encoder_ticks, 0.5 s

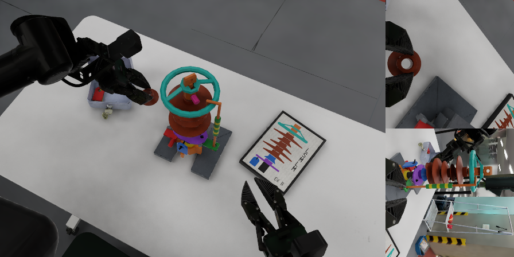R joints -25 -83 65 -111 -60 -27 13, 438 -200 204, 63 75 -21, 77 -64 0, 19. L joints -50 39 -47 -90 34 62 -26, 581 167 85, 39 -40 -83, -73 -69 -1, 30. Camera 157 -213 954, 40 22 -89, 49 -87 0
1768,1102,2790,780,1368,1736,2191,19,1482,2493,1515,1029,2430,2757,1750,30

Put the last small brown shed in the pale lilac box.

1768,1102,2790,780,1368,1736,2191,19,1758,2314,1974,840,2591,3040,2276,17
